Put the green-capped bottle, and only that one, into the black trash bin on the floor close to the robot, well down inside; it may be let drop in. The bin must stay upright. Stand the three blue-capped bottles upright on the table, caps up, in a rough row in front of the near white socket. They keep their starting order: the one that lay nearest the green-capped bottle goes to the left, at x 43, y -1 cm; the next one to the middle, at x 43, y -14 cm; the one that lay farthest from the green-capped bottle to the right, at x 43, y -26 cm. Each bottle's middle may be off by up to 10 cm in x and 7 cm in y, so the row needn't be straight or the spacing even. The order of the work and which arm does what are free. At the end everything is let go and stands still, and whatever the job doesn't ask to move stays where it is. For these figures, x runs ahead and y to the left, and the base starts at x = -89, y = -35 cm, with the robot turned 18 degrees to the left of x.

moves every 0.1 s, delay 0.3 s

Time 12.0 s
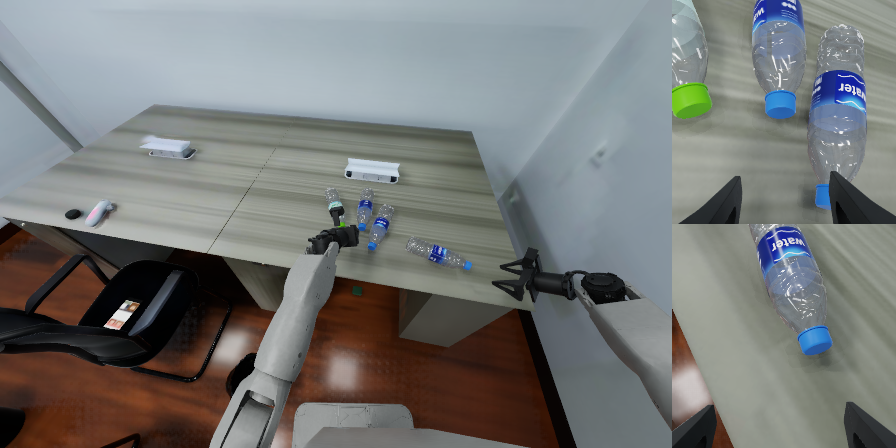C550 R625668334444564552568501573069e643625198 L514670380544557569588458479047e460654239 E500551

B520500496
B520500496
B520500496
B520500497
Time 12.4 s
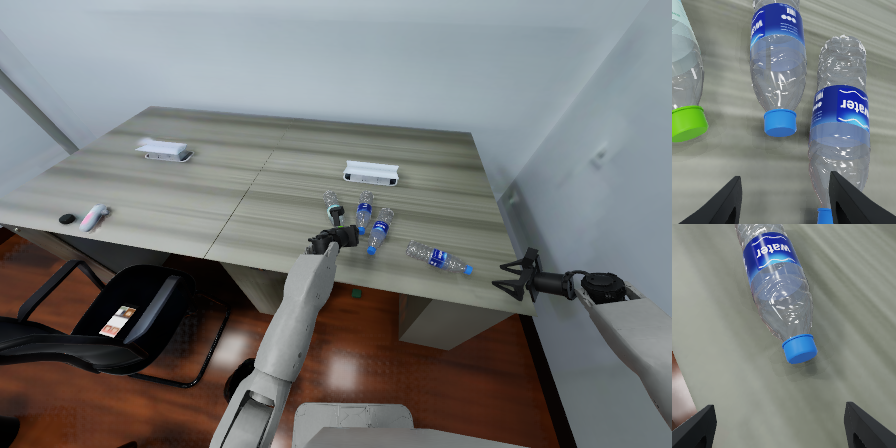C551 R625665336443564551567501574069e645621201 L513667381543557570588458479047e461650239 E500551

B520500497
B515500498
B510499499
B505499499
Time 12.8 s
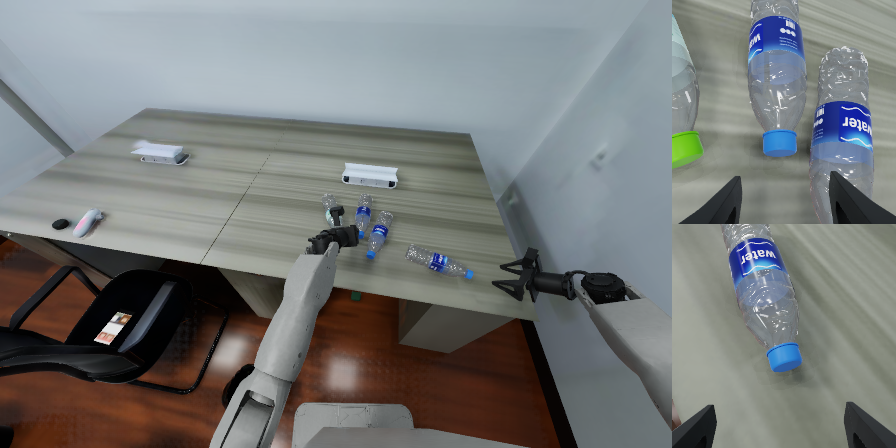C550 R627666336443564552568501573069e646622200 L516668381544557569588458479047e463651239 E500551

hold
hold
hold
R493504505499497499500 L505507506499500501500
